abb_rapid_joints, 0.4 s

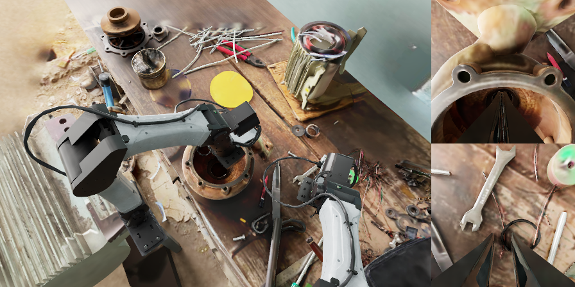R joints 34 136 108 -43 1 4, 448 21 14, 29 16 -94, 49 -87 0, 30. L joints -5 89 56 -43 -1 -5, 309 245 65, 24 0 -97, 0 -100 0, 6. Camera 87 4 803, 26 36 -90, 81 -58 0
T_ROB_R: MoveAbsJ [33.6,136.0,108.2,-42.9,1.4,3.8], vmax, fine, tool0;
T_ROB_R: g_MoveTo 29.9;
T_ROB_L: MoveAbsJ [-5.1,88.8,55.8,-43.3,-1.1,-5.3], vmax, fine, tool0;
T_ROB_L: g_MoveTo 5.7;

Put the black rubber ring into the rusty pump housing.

T_ROB_R: MoveAbsJ [33.5,136.6,108.1,-43.0,1.1,3.6], vmax, fine, tool0;
T_ROB_R: g_MoveTo 11.6;
T_ROB_L: MoveAbsJ [-5.2,90.6,53.7,-41.8,-1.2,-5.4], vmax, fine, tool0;
T_ROB_L: g_MoveTo 16.0;
